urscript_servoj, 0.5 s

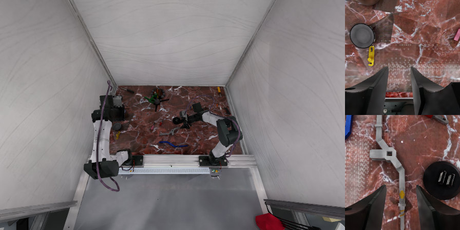R joints 20 96 50 -21 -57 -62, 263 -76 69, -8 86 -50, 100 9 1, 41. L joints 8 61 70 -64 5 7, 236 335 229, 57 1 -82, 1 -100 0, 28. Camera -178 4 964, 51 -1 -86, 0 -100 1
servoj([0.3429, 1.6690, 0.8758, -0.3613, -0.9926, -1.0850]) # right
rq_move(137) # right
servoj([0.1408, 1.0722, 1.2142, -1.1090, 0.0803, 0.1179]) # left
rq_move(174) # left

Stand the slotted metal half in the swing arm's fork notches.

servoj([0.3780, 1.7448, 0.8397, -0.2110, -0.9794, -1.0350]) # right
rq_move(136) # right
servoj([0.1408, 1.0722, 1.2141, -1.1101, 0.0802, 0.1179]) # left
rq_move(175) # left
